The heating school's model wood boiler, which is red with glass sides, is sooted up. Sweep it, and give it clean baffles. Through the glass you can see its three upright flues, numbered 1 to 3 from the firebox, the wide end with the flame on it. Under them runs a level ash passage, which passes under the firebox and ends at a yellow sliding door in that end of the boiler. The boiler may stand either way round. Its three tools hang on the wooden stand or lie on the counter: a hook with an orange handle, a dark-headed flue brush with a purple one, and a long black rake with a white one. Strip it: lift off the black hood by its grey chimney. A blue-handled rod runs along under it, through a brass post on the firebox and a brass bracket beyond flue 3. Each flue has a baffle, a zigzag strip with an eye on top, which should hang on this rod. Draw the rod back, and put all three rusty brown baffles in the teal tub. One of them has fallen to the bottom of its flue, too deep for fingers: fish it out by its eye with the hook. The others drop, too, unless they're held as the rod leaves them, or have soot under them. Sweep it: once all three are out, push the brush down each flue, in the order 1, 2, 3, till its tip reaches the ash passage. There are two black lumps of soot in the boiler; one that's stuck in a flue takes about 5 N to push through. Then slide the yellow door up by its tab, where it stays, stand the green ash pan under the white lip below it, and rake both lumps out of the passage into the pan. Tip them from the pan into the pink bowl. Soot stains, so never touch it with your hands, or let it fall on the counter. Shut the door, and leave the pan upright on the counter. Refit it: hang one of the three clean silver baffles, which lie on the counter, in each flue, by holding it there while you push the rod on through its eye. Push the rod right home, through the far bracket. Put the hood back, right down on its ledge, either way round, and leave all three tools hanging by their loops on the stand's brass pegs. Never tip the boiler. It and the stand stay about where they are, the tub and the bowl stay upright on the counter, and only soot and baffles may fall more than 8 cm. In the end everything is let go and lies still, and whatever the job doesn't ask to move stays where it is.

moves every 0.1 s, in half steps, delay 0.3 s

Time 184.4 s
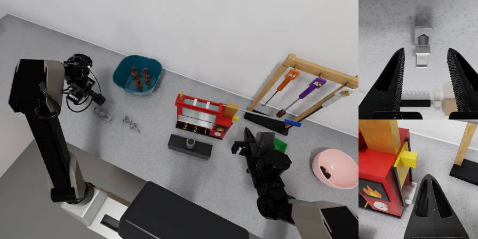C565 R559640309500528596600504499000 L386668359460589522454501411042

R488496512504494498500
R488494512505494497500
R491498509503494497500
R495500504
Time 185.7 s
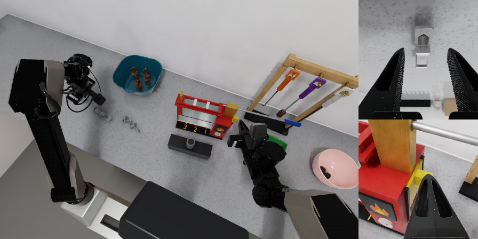C565 R555640316493524597600500507000 L386668359460589522454501411042

R501544511491500500500
R502550504489500501500
R504552498488500499500
R504552498488502499500
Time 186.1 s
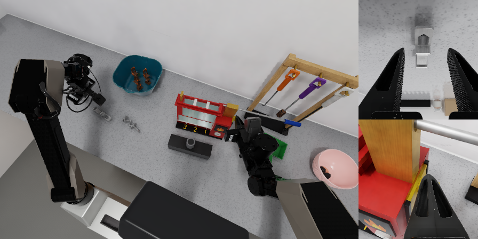C565 R554644322493526596600501508000 L386668359460589522454501411042

R501542497491502500500
R501534497493500499500
R501528497
R504526498496502500500
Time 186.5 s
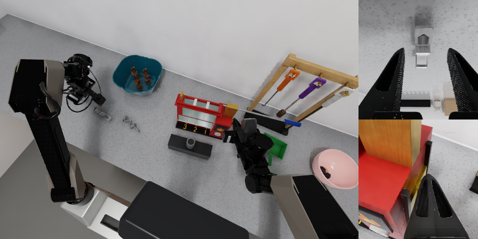C565 R554651323493531595600500508000 L386668359460589522454501411042

R503526497
R503526497
R503526497
R503524497
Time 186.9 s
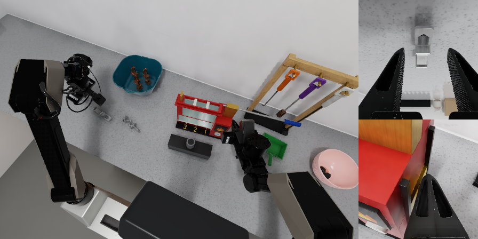C565 R553655323493532594600500508000 L386668359460589522454501411042

R503518497
R503512497
R503510497
R503510497
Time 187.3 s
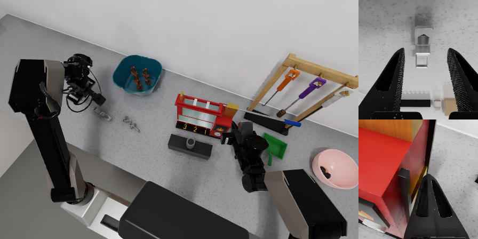C565 R553658323493532594600500507000 L386668359460589522454501411042

R503510497
R503510497
R503510497
R501510497
R501508497
R501508497
R501508497
R501508497
R501508497
R501508497
R501506497
R501506497
R501506497
R501506497
R501506497
R502506499
R500506500
R500506500
R500506500
R500504500
R500504500
R501494493496500500500
R501484488
R503476468
R501468453
R507456453507494497500
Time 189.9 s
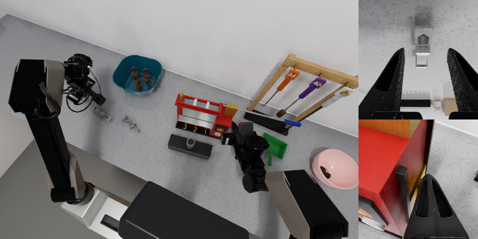C565 R554658322493534594600500507000 L386668359460589522454501411042

R512422468520488495500
R529394487528480489536
R540392495529474482536
R551394496528474479525
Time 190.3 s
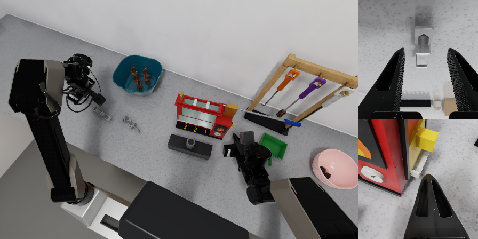C565 R556662310492544589600498509000 L386668359460589522454501411042

R553396495527474477506
R554392497526472475500
R553392500526472475500
R554388504526472475500
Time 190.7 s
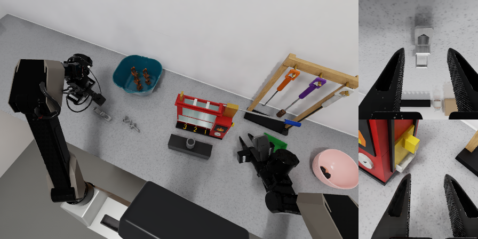C565 R563653305480541589595485528035 L386668359460589522454501411042

R552390503525472473500
R553392504527472472500
R553394504529472471500
R554404508529472471500
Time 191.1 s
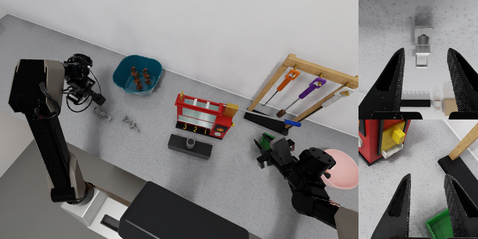C565 R573644301467542584583471547035 L386668359460589522454501411042

R554408508528472470500
R557418514527474468500
R557426518527474468500
R535440519523484478500
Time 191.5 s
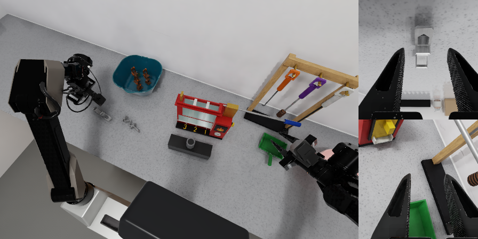C565 R582635299456543579565455561035 L386668359460589522454501411042

R533448520519486480500
R531454519518480476500
R537454523519482478500
R523454520519488485500
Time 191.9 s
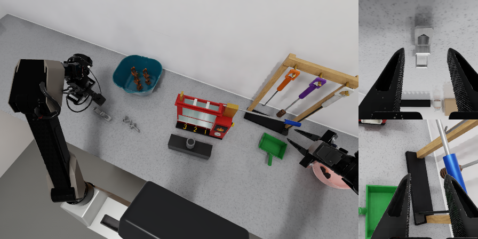C565 R592631299451545575549443566035 L386668359460589522454501411042

R518456520517490485500
R516458521517488484500
R517458523517488484500
R514460522517488484500
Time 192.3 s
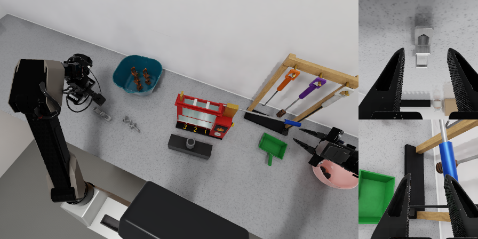C565 R597631300447549570538440570035 L386668359460589522454501411042

R514458522517490484500
R516458521517490484500
R515460519517490484500
R511462519518494487500
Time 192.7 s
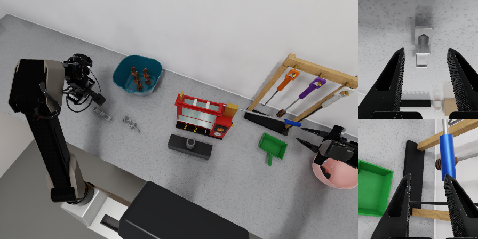C565 R599631301445552566530439573035 L386668359460589522454501411042

R504460518517498490500
R500458515517498490500
R499458516517496490500
R499458516517496490500
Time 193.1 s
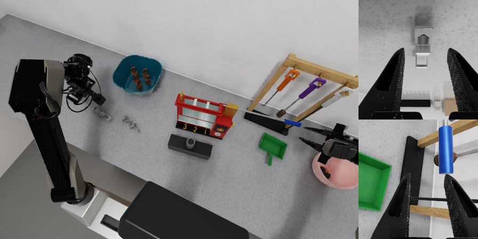C565 R602632301444553564525438574035 L386668359460589522454501411042

R499456516519496489500
R499468512514498492500
R498480505507498497500
R497492503
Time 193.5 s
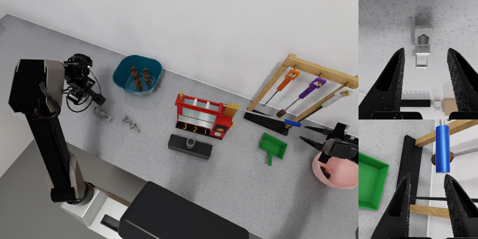C565 R602630302445553565524436573035 L386668359460589522454501411042

R499496503
hold
hold
hold
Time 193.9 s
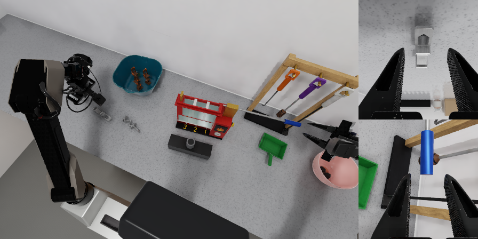C565 R602627303446551567522432570035 L386668359460589522454501411042

R493506508500500500495 L495512503500502500495
R486512517500500500495 L487524506500502500495
R481516520 L483532506
R481518520 L481538502
R482518519 L480536500
R485514516 L482532499
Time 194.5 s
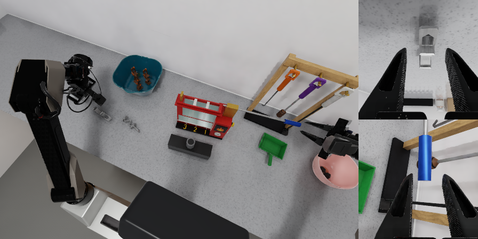C565 R600627305446550567522431569031 L385670361460588524453502412038

R488512512 L485526500
R494510507 L488516499
R496508506 L491514500
R496510506 L489516501
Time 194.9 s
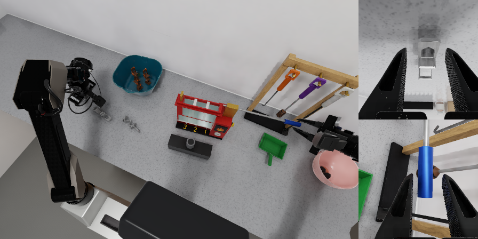C565 R597630309446550567521431569031 L383675362460588524453502412038

R493510510498502501500 L487518501
R491510509 L487518500498498501500
R493508508 L488516499
R497506503498502501469 L493510499498500501463
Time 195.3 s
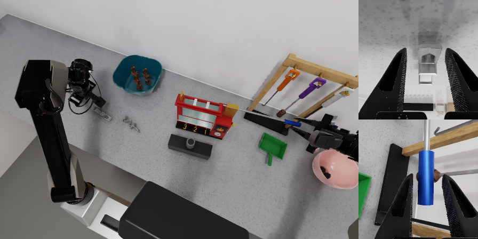C565 R596631310446550567522431569031 L382677362460588523453502412038

R501504502498502501469 L495506498500500500463
R502504499500502500484 L495502498500498500478
R502502499500502500486 L494502496498498501480
R502502499497502499486 L495502498500498500480
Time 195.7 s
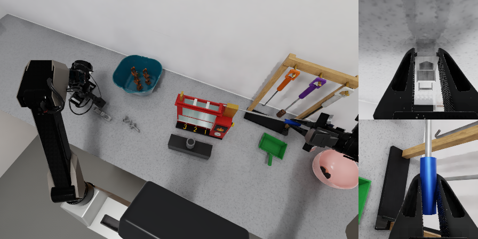C565 R594632311446550567522431569015 L381679362459588523453501412022

R502502499497500499486 L496502495500498500480
L495502498
L497502497
hold
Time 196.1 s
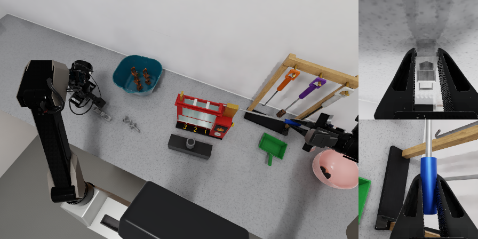C565 R594632311446550567522431569015 L381679363459588523453502412022

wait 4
R502498499 L502472499
R501494497500502496490 L503440501
R498492496 L503434505
R498490496500502496490 L522428514513502494490
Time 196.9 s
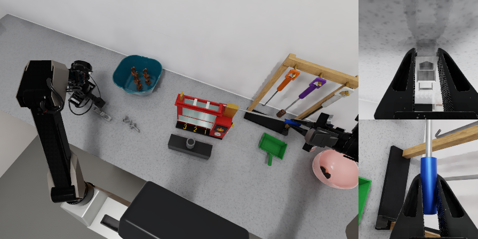C565 R594632311446550567522432569015 L380679362459588522454501411022

R498486496500500496490 L540430506516502486490
R498486496500500496490 L550424503517502484490
R498488496 L536442506513502490490
R499490498 L543448507513504490490
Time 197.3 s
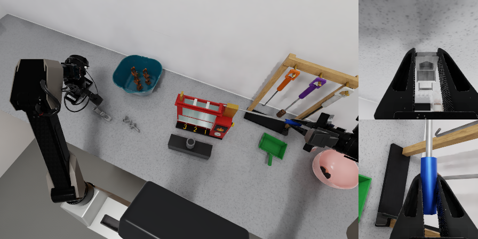C565 R594631311448552567522431570015 L382671361462590522455503411022

R499492498 L557446505515502484490
R499494498 L569442501518504481490
R497492499 L551450505514504487490
R497492499 L549452502512504488490
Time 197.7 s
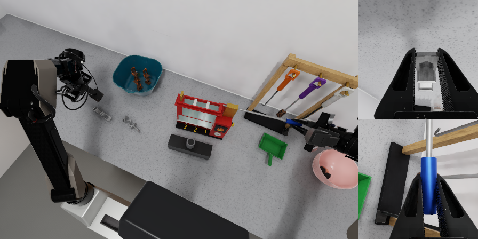C565 R595631311449553567521431570015 L389662360471592528457513411022

R497494499 L559448499512502483490
L569442497513504481490
L552450503511506486490
L549450502511504486490
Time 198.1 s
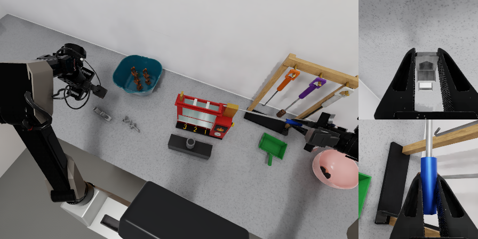C565 R595631311449553567521431570015 L399655359481592534459524412022

L559446499510502484490
L569440497510504482490
L551452501509506487490
L550454499509504487490
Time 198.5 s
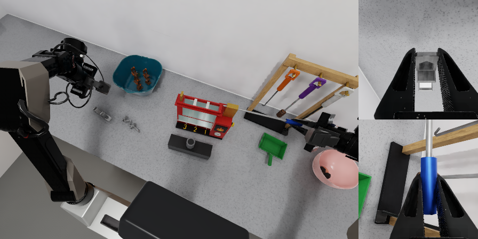C565 R595631311449553567521431570015 L409647358491592538463533413022

L559450495506502484490
L571442496507506481490
L551454501508506488490
L552458498506504489490
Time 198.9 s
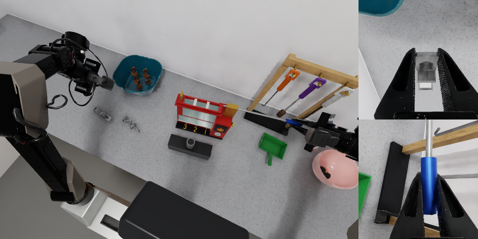C565 R595630311449553567520431570015 L418640357501591541467539414022

L561454494503502483490
L570452494504506480490
L566454494503506483490
L565458492501506484490
